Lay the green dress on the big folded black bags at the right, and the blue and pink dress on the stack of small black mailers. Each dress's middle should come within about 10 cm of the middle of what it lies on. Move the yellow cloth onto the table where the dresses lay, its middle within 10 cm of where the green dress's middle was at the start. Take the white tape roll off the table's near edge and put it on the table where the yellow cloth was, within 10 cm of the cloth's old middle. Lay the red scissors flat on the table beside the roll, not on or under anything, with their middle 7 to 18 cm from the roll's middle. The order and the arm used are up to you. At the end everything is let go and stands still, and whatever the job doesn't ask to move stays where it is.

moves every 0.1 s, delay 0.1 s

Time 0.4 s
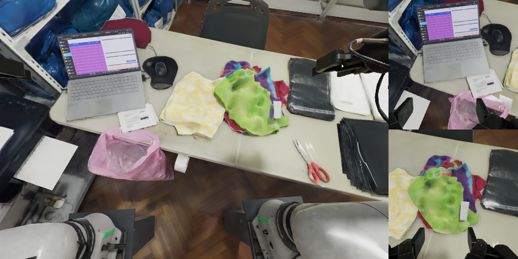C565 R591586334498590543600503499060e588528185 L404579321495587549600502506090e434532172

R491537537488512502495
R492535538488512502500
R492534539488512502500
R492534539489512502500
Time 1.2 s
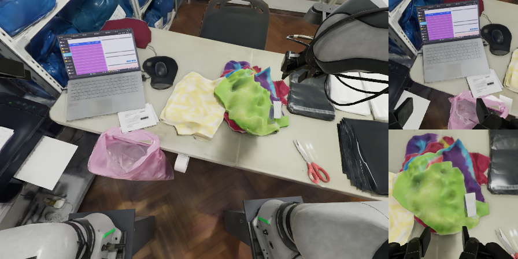C565 R586609349501598521597504476049e585507221 L404579321495587549600502506090e434532172

R493537539489512502500
R493538537489512502500
R493539536489513503500
R494541532490512502500
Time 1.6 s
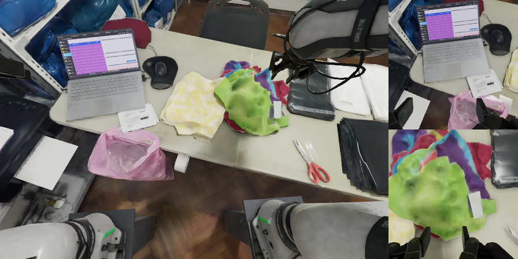C565 R584620357501600510594502465049e583505241 L404579321495587549600502506090e434532172

R494542528490511502500
R496530521493507502500
R496527517496505502500
R497524514499503501500
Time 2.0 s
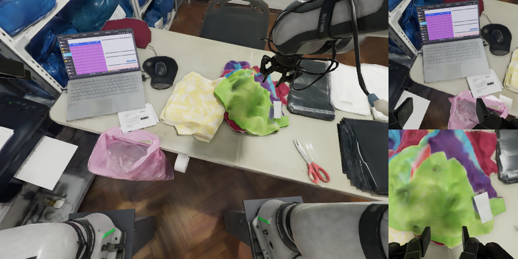C565 R582632363501600500590500457049e583506258 L404579321495587549600502506090e434532172

R497522512
R497516510
R498514508
R499512508
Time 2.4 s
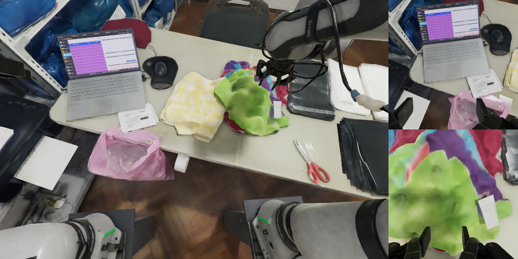C565 R582639365500600499590499456049e583508265 L404579321495587549600502506090e434532172

R499511507
R499510506
R499509506
R499509505
